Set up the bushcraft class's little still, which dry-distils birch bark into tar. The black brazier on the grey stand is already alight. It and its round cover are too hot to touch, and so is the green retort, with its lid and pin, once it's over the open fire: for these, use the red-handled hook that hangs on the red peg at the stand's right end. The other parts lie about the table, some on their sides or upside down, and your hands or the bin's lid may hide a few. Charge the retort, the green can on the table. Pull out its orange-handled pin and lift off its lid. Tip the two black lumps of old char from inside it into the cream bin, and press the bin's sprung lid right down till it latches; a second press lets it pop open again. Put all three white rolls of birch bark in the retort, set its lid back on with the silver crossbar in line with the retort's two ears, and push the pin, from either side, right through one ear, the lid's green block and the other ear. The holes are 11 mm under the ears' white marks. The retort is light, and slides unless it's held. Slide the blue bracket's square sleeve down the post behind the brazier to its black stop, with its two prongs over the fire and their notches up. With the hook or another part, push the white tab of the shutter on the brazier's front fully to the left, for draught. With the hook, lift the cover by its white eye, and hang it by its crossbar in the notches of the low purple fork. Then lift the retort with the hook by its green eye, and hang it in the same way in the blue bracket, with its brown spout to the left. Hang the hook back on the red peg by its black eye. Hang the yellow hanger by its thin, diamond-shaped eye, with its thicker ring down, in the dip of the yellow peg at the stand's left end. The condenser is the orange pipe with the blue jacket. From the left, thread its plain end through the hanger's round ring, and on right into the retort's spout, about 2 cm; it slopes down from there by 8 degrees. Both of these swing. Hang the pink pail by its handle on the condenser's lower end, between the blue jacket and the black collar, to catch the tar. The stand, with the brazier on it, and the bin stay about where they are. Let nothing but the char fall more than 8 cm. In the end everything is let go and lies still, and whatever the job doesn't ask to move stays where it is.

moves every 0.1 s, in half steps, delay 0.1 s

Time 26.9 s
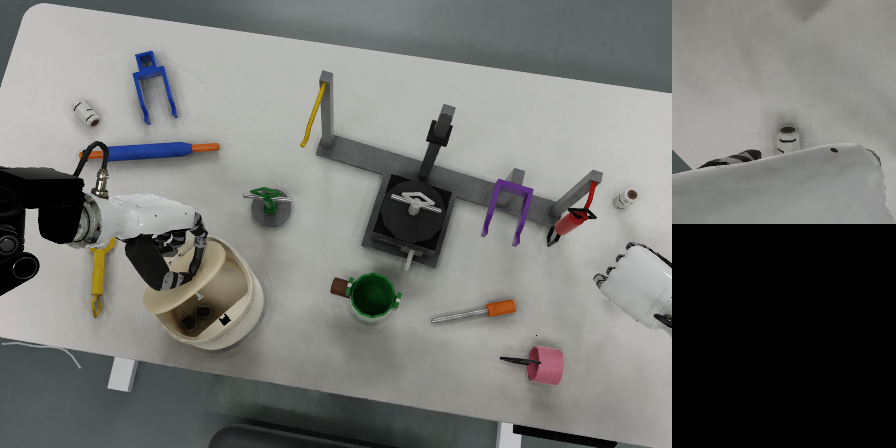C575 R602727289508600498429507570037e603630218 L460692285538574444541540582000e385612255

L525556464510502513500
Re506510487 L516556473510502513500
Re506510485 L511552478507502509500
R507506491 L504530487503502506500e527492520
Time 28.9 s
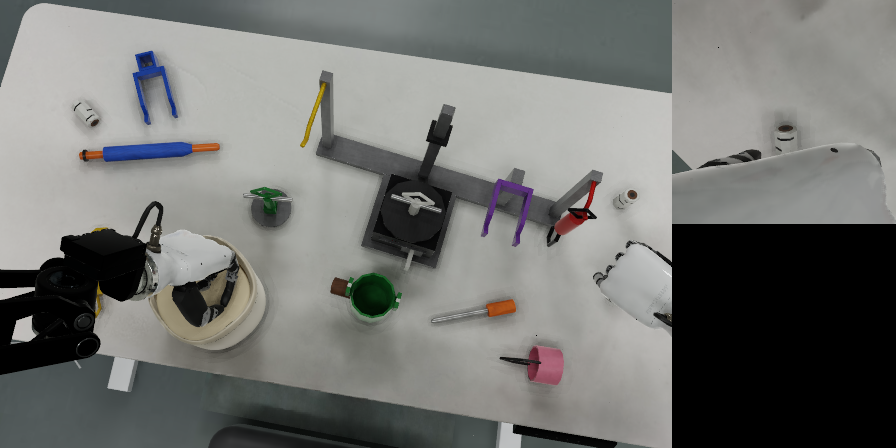C575 R602727289508600498429507570037e604632217 L465705280531581450539536584000e395609263

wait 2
R502516500 L500488500
R504532499 L500474498
R500540498 L499454494
R498540498500500500500 L498442488
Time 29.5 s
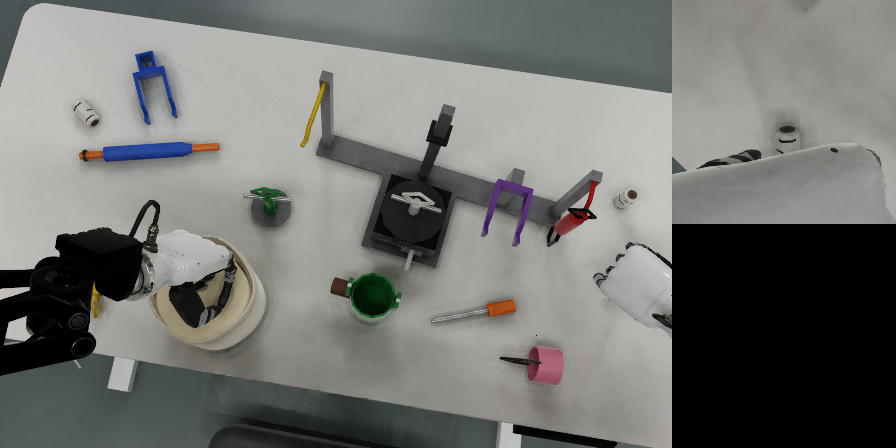C575 R603732289508600498430507571037e604634218 L465700279531581449539538584000e393607260

R498536498 L490446503504496501500
R497534496 L483454519507492505500
R497520496498500500467e503520495 L461468552512486510500e496474472
R495508497498500500467e504514489 L443478581514480514500e505474479
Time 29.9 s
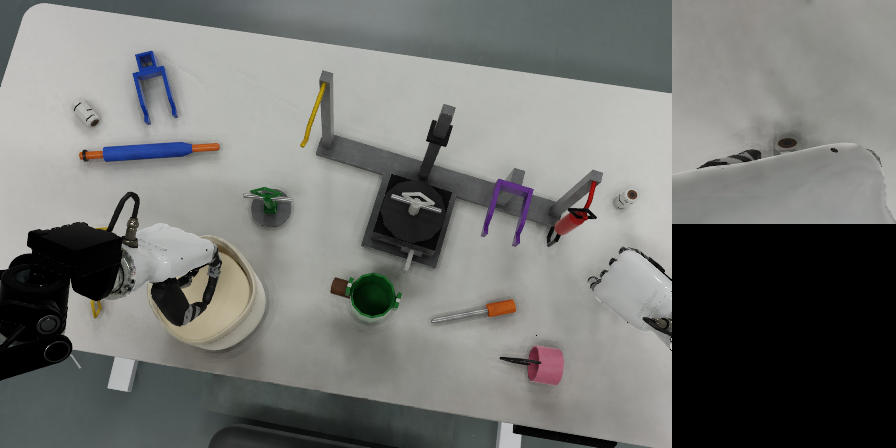C575 R603737290509600499430507571023e604638220 L458691285529585456530535589000e390603254

R502508490498502500489 L435482591513480516500
R499506492498500500492 L433482593510482515500
R499506494498500500492 L438484586510486511500
R499506494498500500492 L445484577507490507500
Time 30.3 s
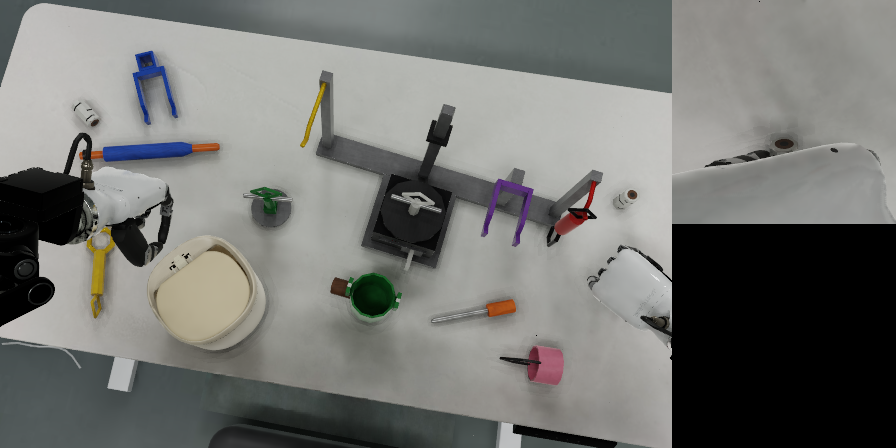C575 R603737289508600499430507571022e604639219 L446688301526590465517531593000e391601252

R499492494 L458490557505494503500e510492502
R499480494 L470494543e512490502
R500462498 L485494522
R500452502 L495496509
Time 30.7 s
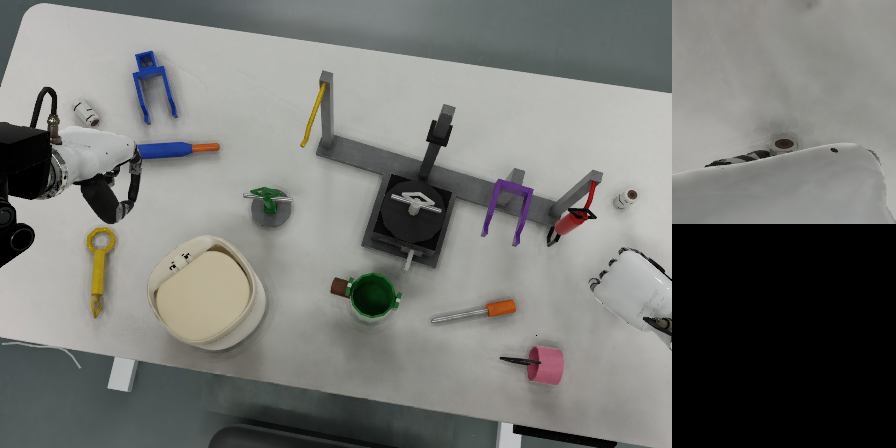C575 R603733288509600497430508571022e605636217 L439687310525591467514530594000e392600252

R501454504
R499460506e504488475
R499478504e504496483
R501500494
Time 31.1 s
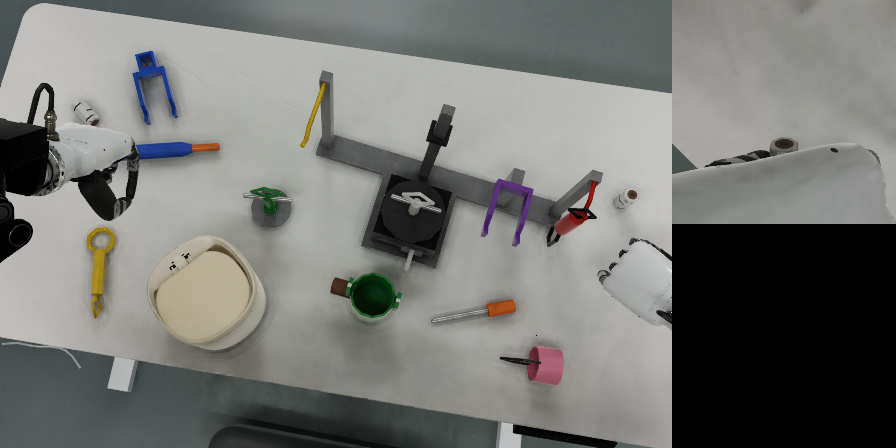C575 R603726289509600498430507571022e605633213 L439687310525591467514530594000e392600252

R499504494
R498500498
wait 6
R482494501503502506490
R464486501504502512490
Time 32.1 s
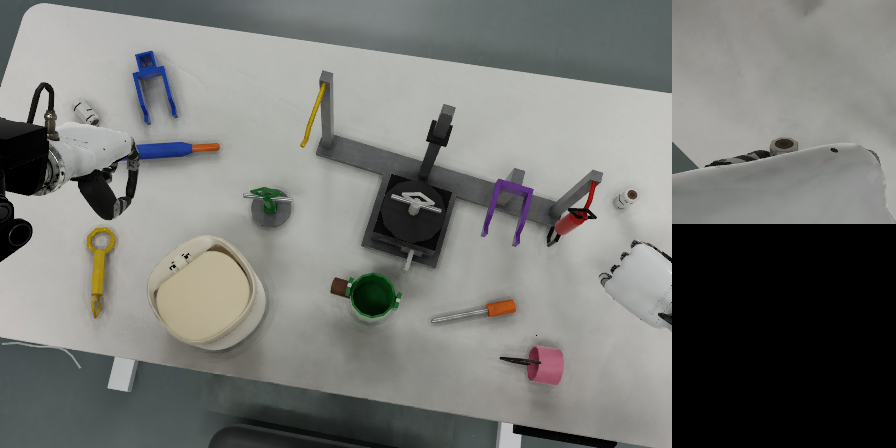C575 R602726288507600498430506571021e605633212 L439686310525591467514530594000e392600252

R436474501505504519490
R413466503506508527490
R395460503505510534490
R389458504506512538490
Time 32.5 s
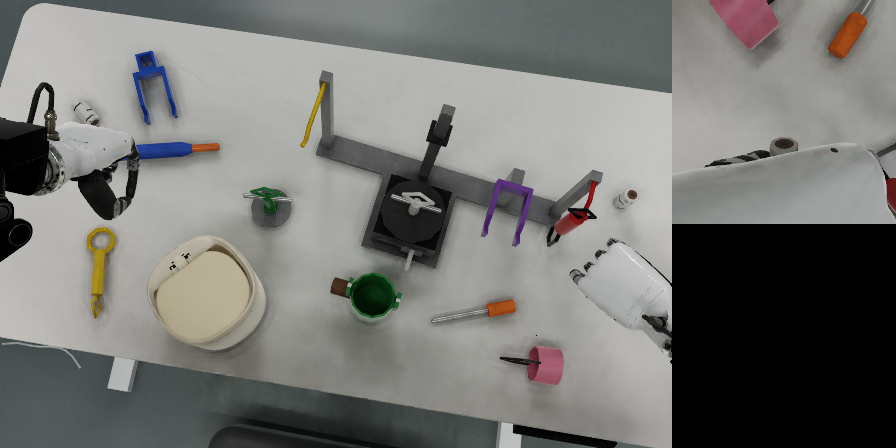C575 R584720289487599502434490575021e606632210 L439686310525591467514530594000e392600252

R386454509504514542490
R388454507501516544490
R388452510497520547490
R389450514495522549490
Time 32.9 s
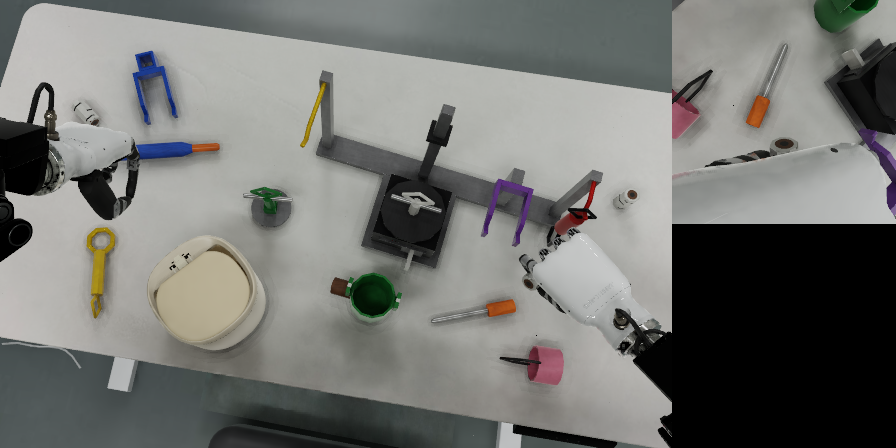C575 R561709291456589508453470583021e606632209 L439686310525591467514530594000e392600252

R392448520490524554490e501524518
R392448522486528559490e500530524
R407468514478530558490
R410466517476528558490
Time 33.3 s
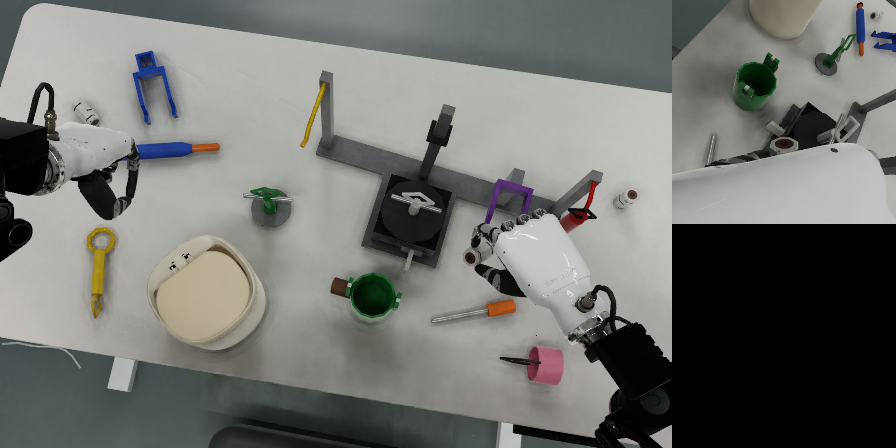C575 R540698297425564514488465593021e605636214 L439686310525591467514530594000e392600252

R421480514474530554490
R426496503470530555490
R431528482466528556490
R432556464464526554490e488598516
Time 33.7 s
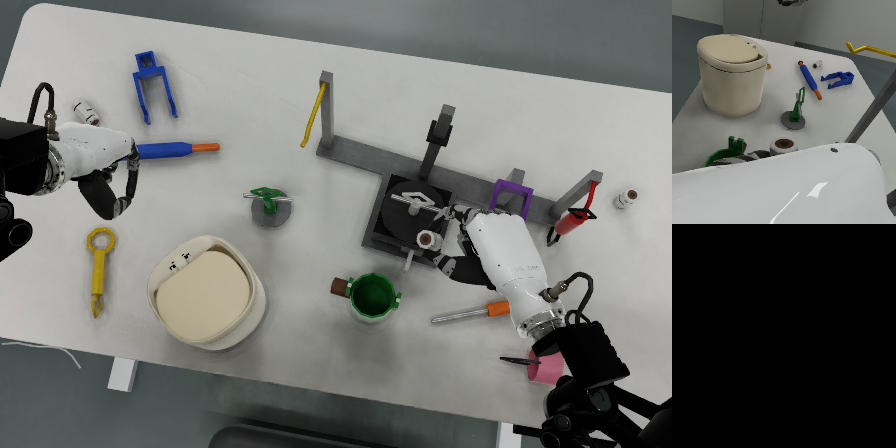C575 R526696298409533525522486597021e603646220 L439686310525591467514530594000e392600252

R444578448466522543490e487610496
R456602432467516537490
R468576446478510526490
R480558461484508515490
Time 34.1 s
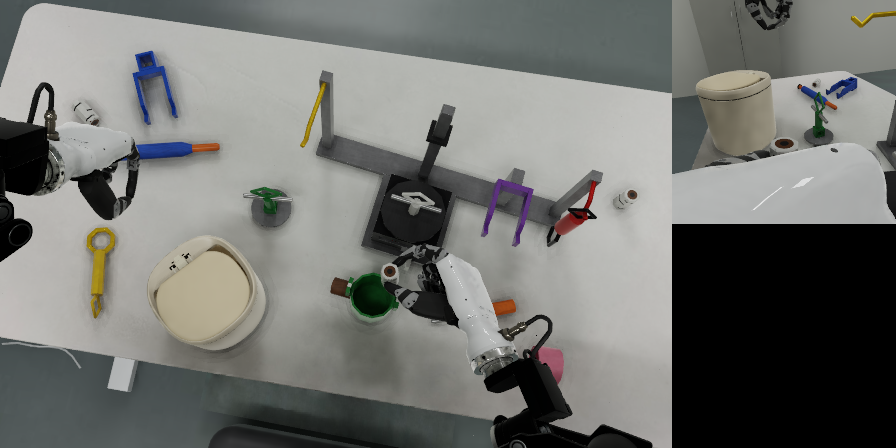C575 R516710288406514532534512593021e601663219 L439686310525591467514530594000e392600252

R491532479491504507490e492540473
R497516490494502503490
R500506498
hold
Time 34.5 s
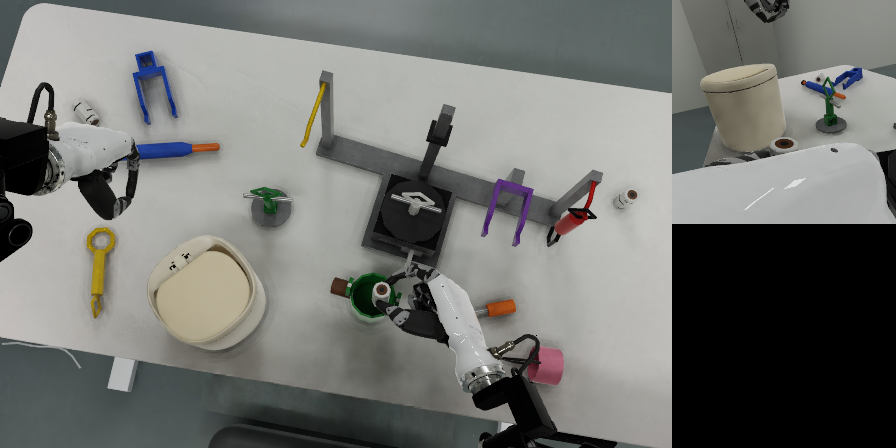C575 R515714286407513533535516592021e600669215 L439686310525591467514530594000e392600252

hold
hold
R500508500508500497490
R500516500515498494490
R501528494510498497490
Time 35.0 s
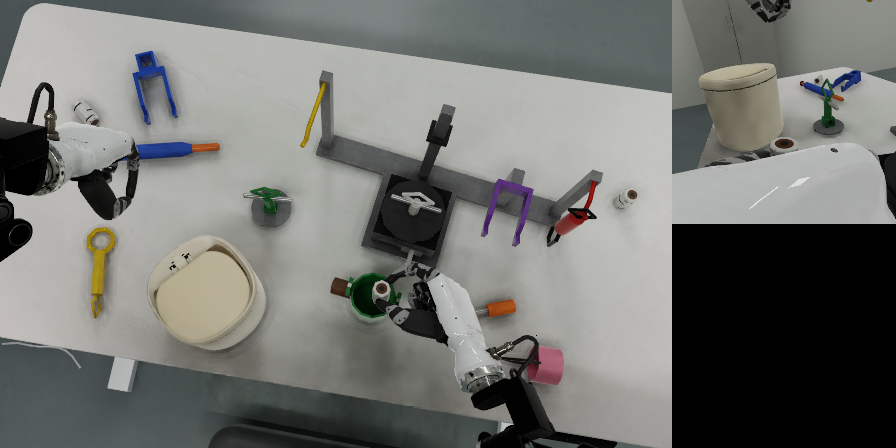C575 R515716286407513533535509593021e599672214 L439686310525591467514530594000e392600252

R503530491
R503528495e489530467
R502526498e489534465
R498540488
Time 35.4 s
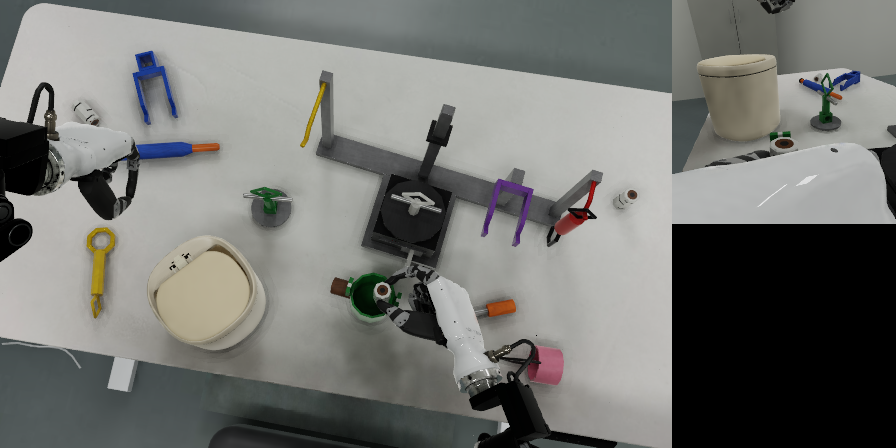C575 R516720286407513534535507594021e597676210 L439686310525591467514530594000e392600252

R499532496
R500516500500500500517
R498508498500500500517e494512485
R498502498500498500509e496510486
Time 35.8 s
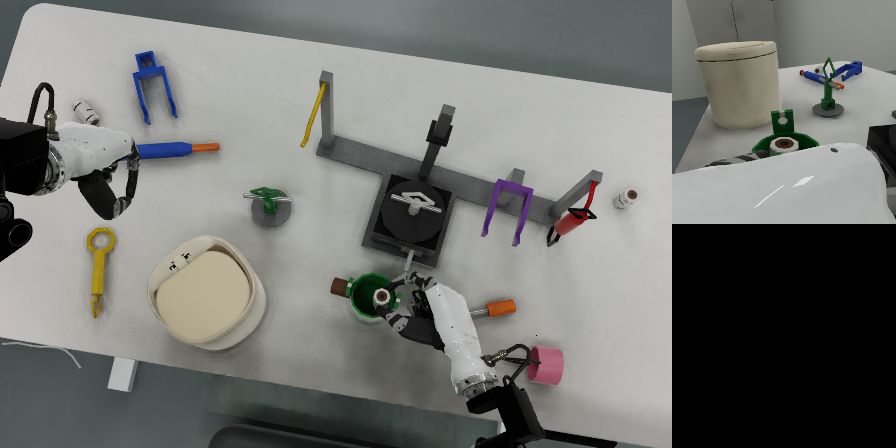C575 R516724286407513533534507594024e596679208 L439686310525591467514530594000e392600252

R499508494
hold
hold
hold
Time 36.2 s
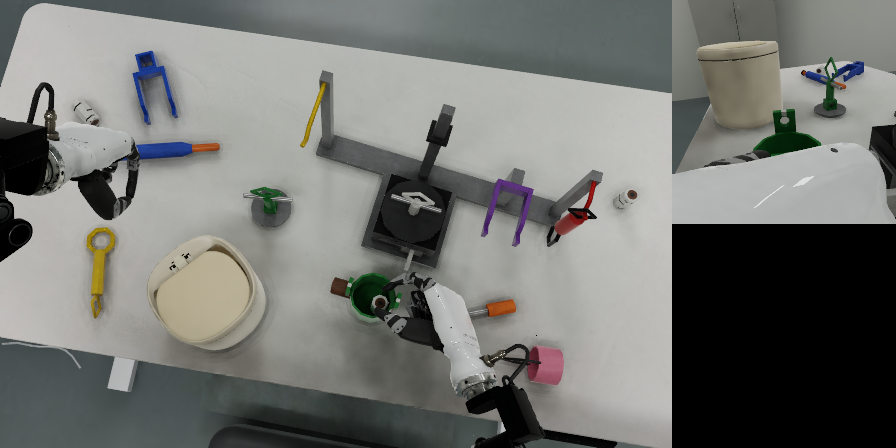C575 R516724285407513533534508594025e596679206 L439687311524592468515529595000e393601254

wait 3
R500480500 L492512511505506505500
R500460500 L481524525510512513500
R518446501506508501500 L468546541515520522500
R536446501509516503500e507496450 L460560557521526529500
R573452499513530506500e503500423 L453572564523530535540
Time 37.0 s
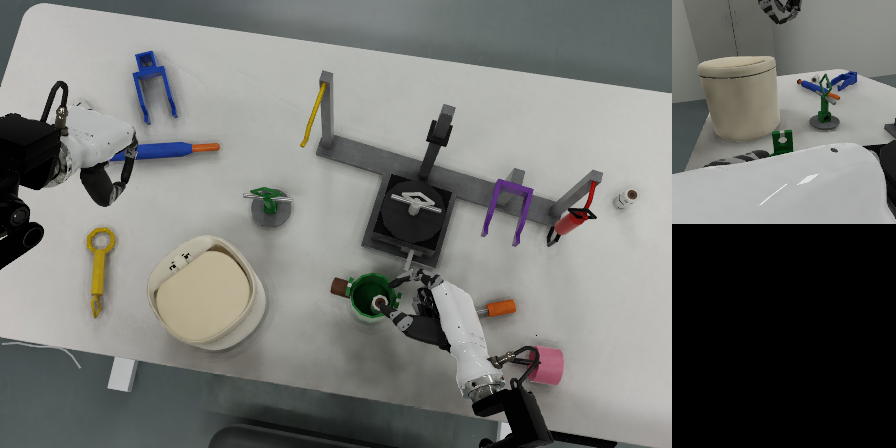C575 R522712287410509543543502590025e597678199 L432696322502598481527518595007e397603259

R598468490514540510500 L447578568528534536540
R615470499518546510500 L445582567526536539526
R616478503518548510500e440542384 L443582567526536539509
R612488508514550514500e419556407 L445582569528534538505
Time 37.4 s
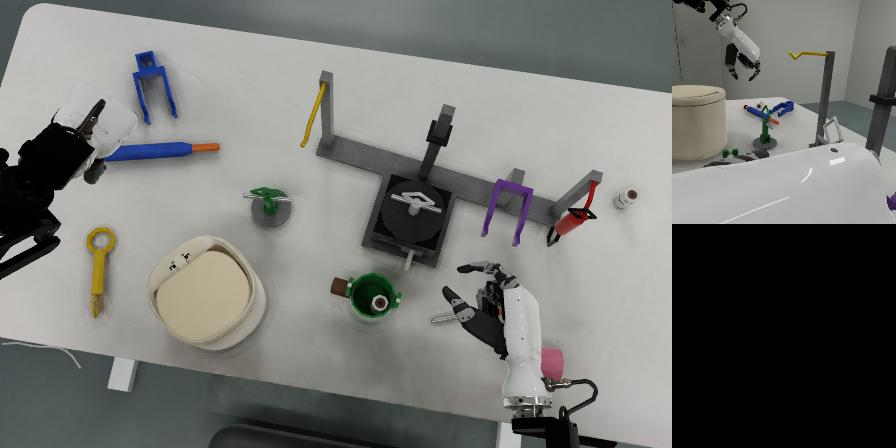C575 R547702290429494570570491570025e590683184 L421711338473596507549507587037e404613270

R608488516515550516500 L443584567526534539500
R605474525518548513500 L449578562524532537500
R606460533520546511500e421558498 L452570558523528533500
R600466522516534512500e446538502 L466554541516522524500
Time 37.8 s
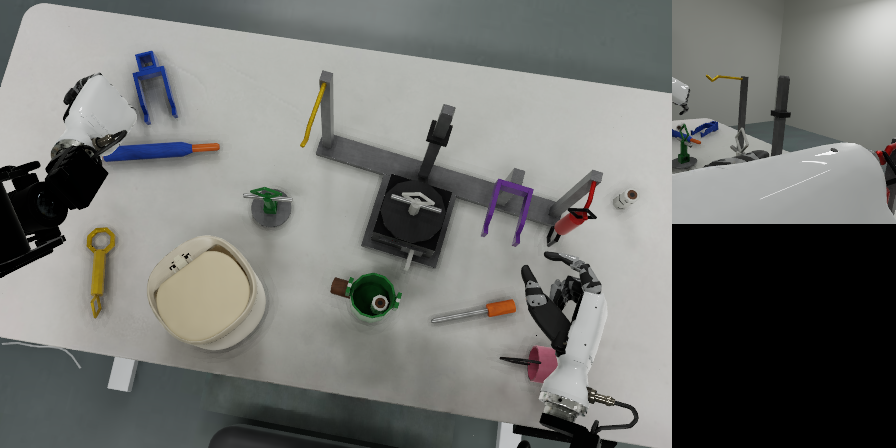C575 R569696295455481587589488544025e580690176 L412723352456584531564506576037e410625277

R594472508512522510500 L474542526511516519500
R575480499507512503500 L486522514505508509500
R552488494502506500500e484504490 L494510499
R526496496e480508491
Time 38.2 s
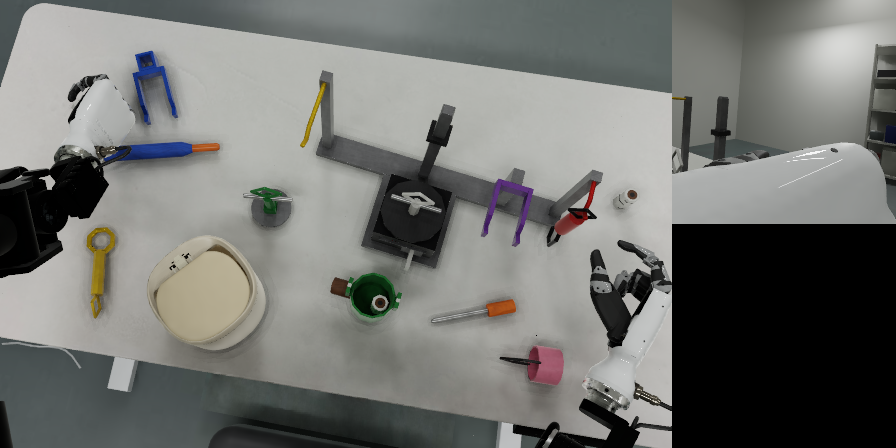C575 R585690296465474590594489533025e575694176 L409728355451579538569508572037e412634279

R502508498 Le490504498
R498504500 Le490504498
L495504497
L498504498
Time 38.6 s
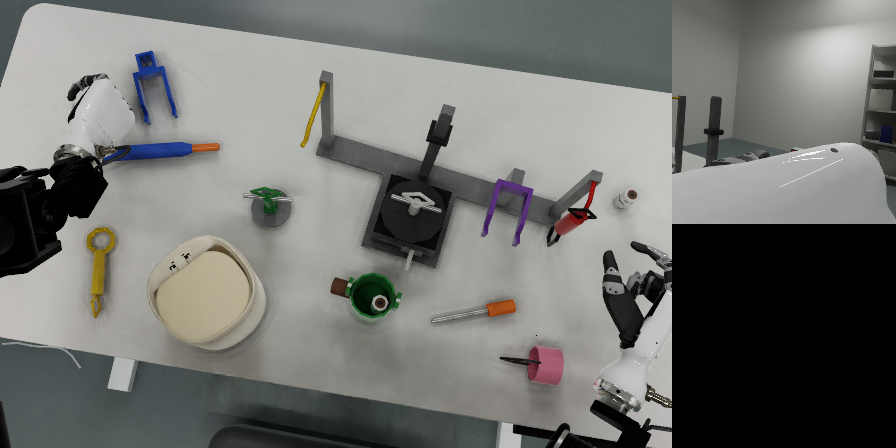C575 R586691295466474590594490533025e573694175 L408728355451579538569508572037e411634279

hold
hold
hold
hold
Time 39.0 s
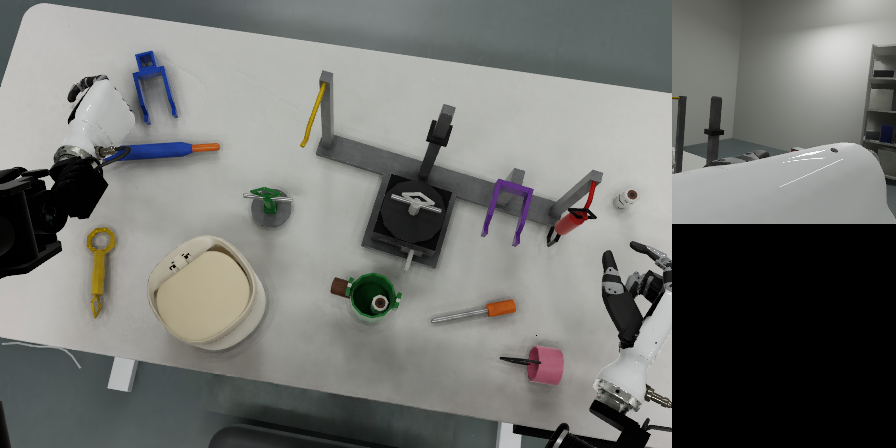C575 R586691295466474590594490533025e573694175 L409728355452579538569508572037e411635279

hold
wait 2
L495514507
L488526512
L488532512
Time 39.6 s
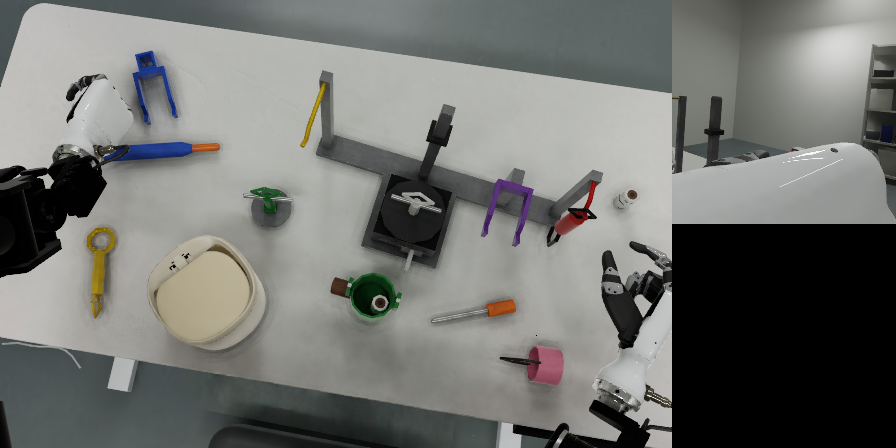C575 R586691295466474590594490533025e573694175 L406731357451579538569508572037e411639279

L488530514
L490526512
L489522510
L495512505502502500467
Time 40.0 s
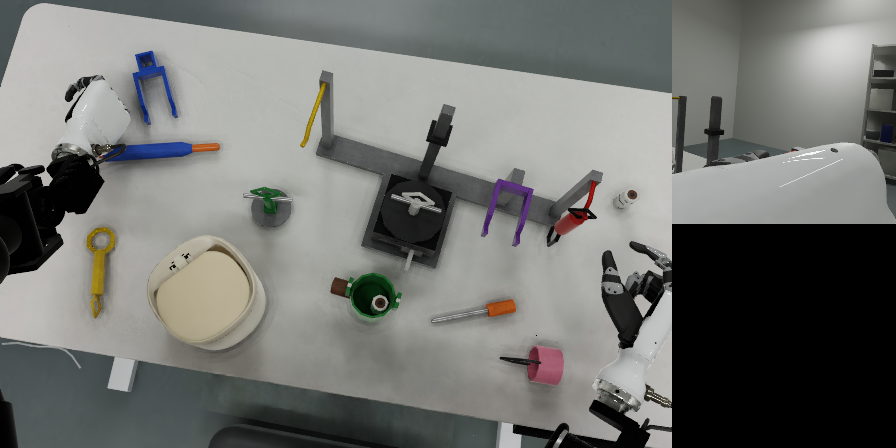C575 R586691295466474590594490533025e573694175 L404736359451579538569509572037e411644279

L502504502502502500467
L504502499500500498489
L502502500500500498492
L502500500500500500492
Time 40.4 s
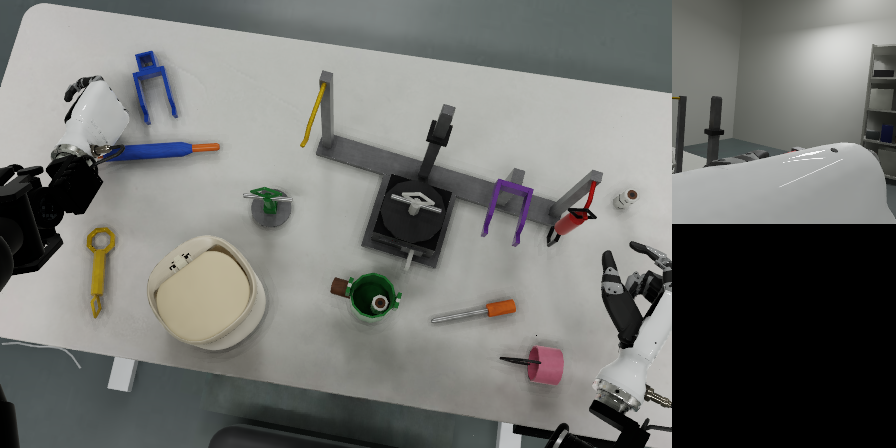C575 R586691295466474590594490533025e573694175 L404736359452579538569508572022e411646279

L502502500500500500492
L502488500
L502476500
L498458502e481462497
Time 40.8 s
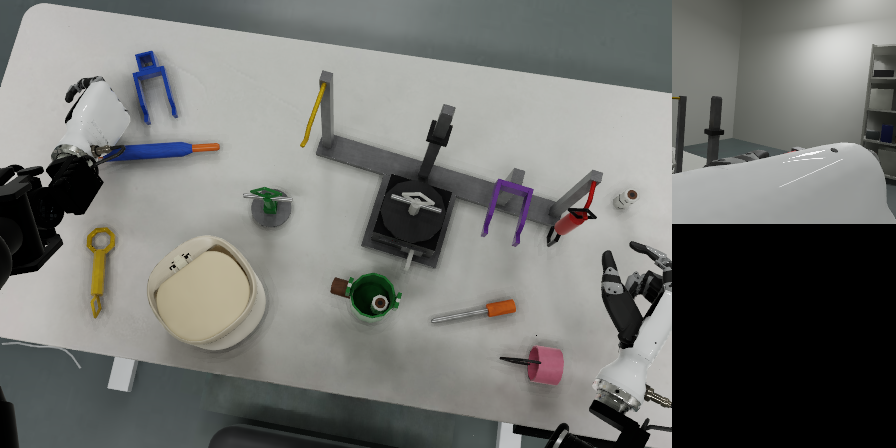C575 R586691295466474590594490533025e573694175 L404735359452579538569508572022e410643279

L496450503e477456493
L499454504
L501462504
L498478502
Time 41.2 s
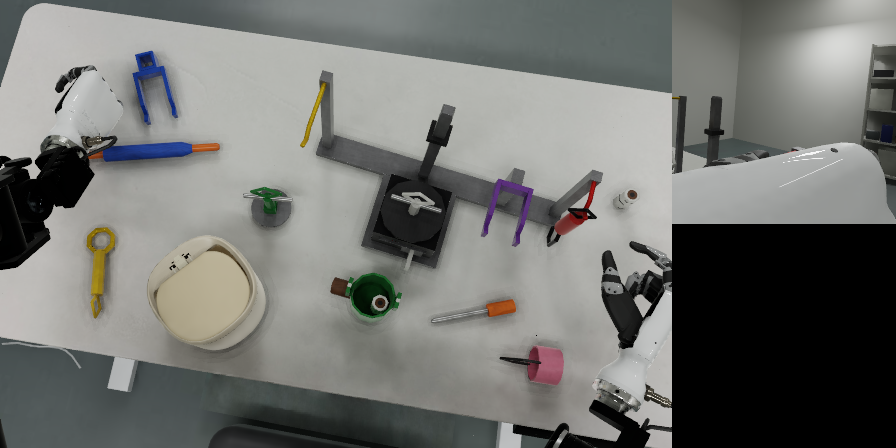C575 R586691295466474590594490533025e573694175 L404727359452579538569508572022e408637278

L496490503
hold
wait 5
L514500484497498494490
L528500468496496488490
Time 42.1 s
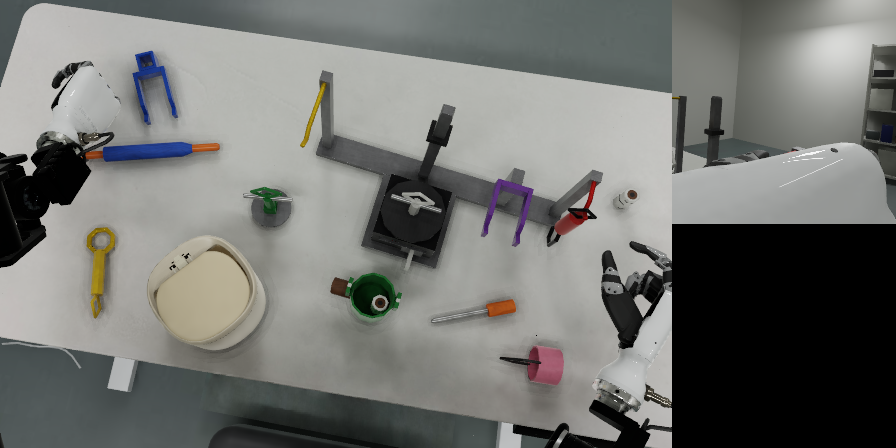C575 R586691295466474590594490533025e573694175 L406726357453580537569507572022e406632277

L549490448493492477490
L563480432488488471490
L578464426485488468490
L586454425485488466490
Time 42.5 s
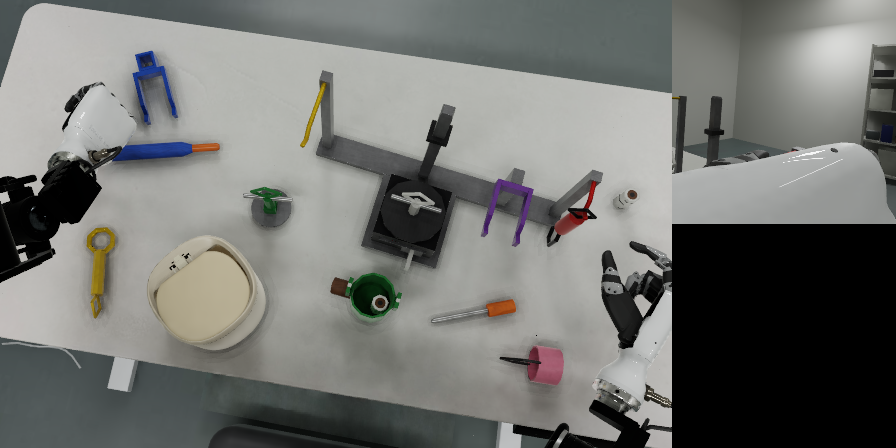C575 R586691295466474590594490533025e573694175 L417722344466590527564502577022e403625274

L589444430485488466490
L589440432485488466490e466456465
L592434438485490466490e468462464
L590432442483490466490
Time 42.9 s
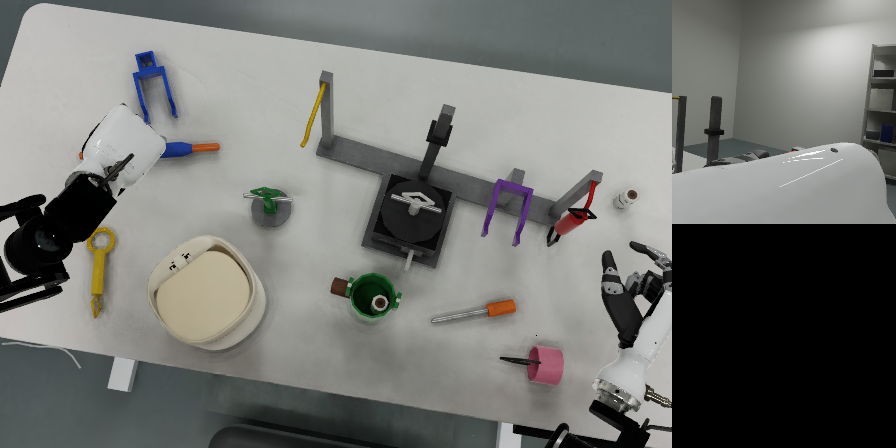C575 R586691295466474590594490533025e573694175 L436711329487598513556496583022e398615268

L593430446483492468490
L596430449483492468490
L598432451481494468490
L600434451479494469490
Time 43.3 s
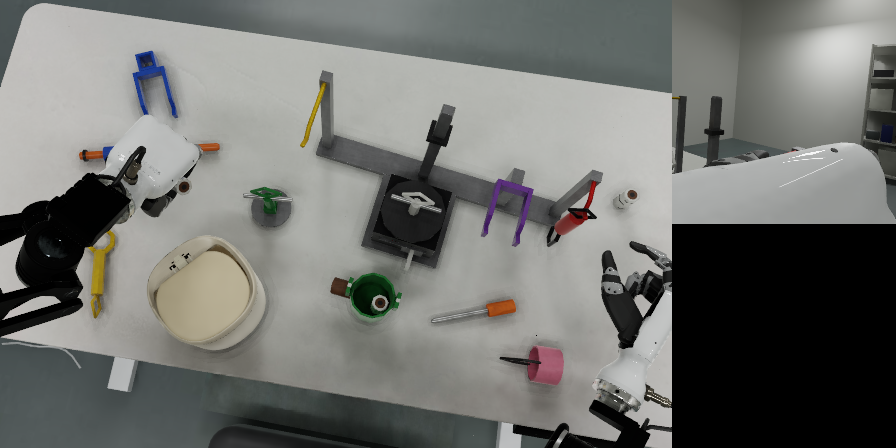C575 R586691295466474590594490533025e573694175 L455697317510599498549497587022e396609264

L604440452479494469490
L606448454477494467490
L610464451475496465490
L612476451475496465490
